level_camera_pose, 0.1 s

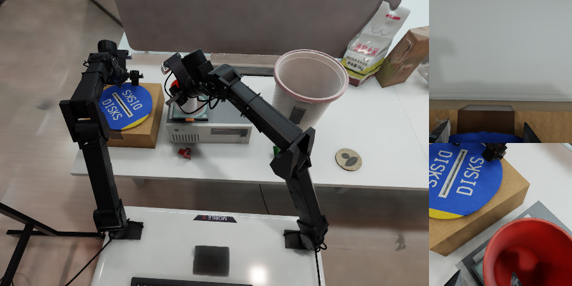R -115 591 582, -57 64 51, 67 1 74, 31. L -350 745 776, 3 85 52, 100 -1 -5, 57. Camera 864, 1 84 54, 100 -1 0
R471648395443564551567501574031 L412686444503585552600499495057

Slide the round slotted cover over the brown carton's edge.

R471648395443564551567501574030 L412687445504584553600499495056
